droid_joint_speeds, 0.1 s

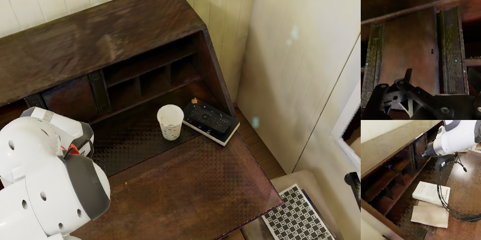R joints 15 18 -17 -119 -135 163 151, 687 -16 151, 79 -26 -55, 31 95 -1, 84. Camera -135 -68 1198, 50 -25 -83, -44 -90 0

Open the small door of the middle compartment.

[-0.30, 0.09, 0.21, 0.15, -0.28, 0.07, 0.16, 0.00]
